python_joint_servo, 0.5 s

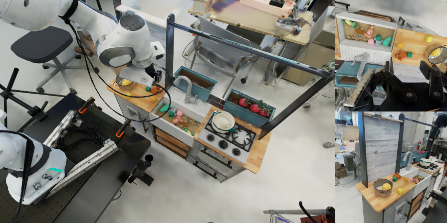R joints -6 7 -10 -135 21 151 -47, 535 -136 330, 21 10 -97, -24 97 4, 68. Camera 134 -515 926, 44 29 -85, 56 -83 0
arm.servo_j([-0.100, 0.116, -0.177, -2.358, 0.369, 2.640, -0.817])
arm.gripper.move(0.068)

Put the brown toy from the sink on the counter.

arm.servo_j([-0.199, 0.328, -0.151, -2.209, 0.547, 2.664, -1.081])
